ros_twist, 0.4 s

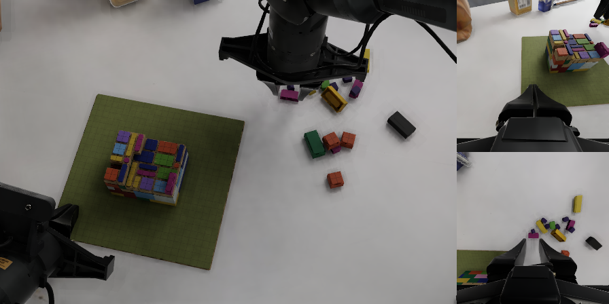R 349 -158 39, 6 -3 -100, -45 -89 0, 24. L 270 133 13, 62 -40 -68, -54 -84 0, 0. Camera 8 -3 688, 39 -9 -92, -27 -96 -2

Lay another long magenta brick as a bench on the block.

right_twist: {linear: {x: 0.003, y: -0.003, z: -0.033}, angular: {x: 0.06, y: 0.11, z: -0.02}}
right_gripper: {position: 0.025}
left_twist: {linear: {x: 0.000, y: -0.001, z: 0.000}, angular: {x: 0.00, y: 0.00, z: 0.00}}
left_gripper: {position: 0.000}
